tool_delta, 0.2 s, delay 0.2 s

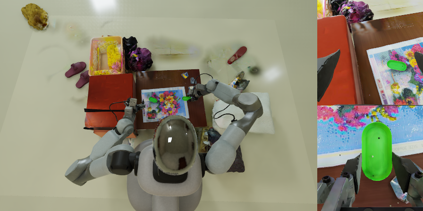R 249 1339 504, -47 88 1, 4 1 100, 39. L -155 1136 431, 13 56 82, 98 4 -18, 92. Camera 1401, 0 95 31, 100 0 0

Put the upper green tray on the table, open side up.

R455488475493500512489
